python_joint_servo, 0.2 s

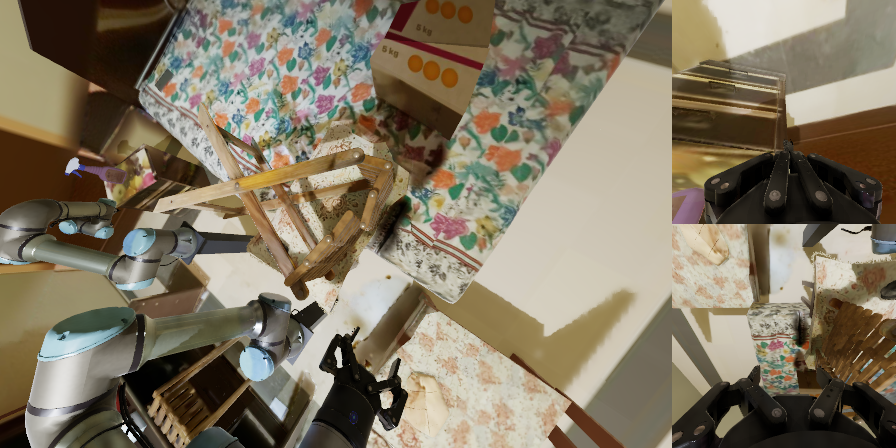R joints 23 -114 104 -92 -64 -62, 372 -584 1004, 47 2 -88, 2 100 3, 87. L joints 194 -29 87 -178 -108 28, -246 1108 476, 16 54 -82, -95 31 1, 0. Camera 555 -513 1458, -6 28 -96, 54 -80 -27
right.servo_j([0.402, -1.986, 1.821, -1.610, -1.117, -1.077])
right.gripper.move(0.087)
left.servo_j([3.388, -0.509, 1.512, -3.111, -1.879, 0.492])
left.gripper.move(0.000)

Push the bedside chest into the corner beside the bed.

left.servo_j([3.383, -0.492, 1.483, -3.089, -1.887, 0.501])
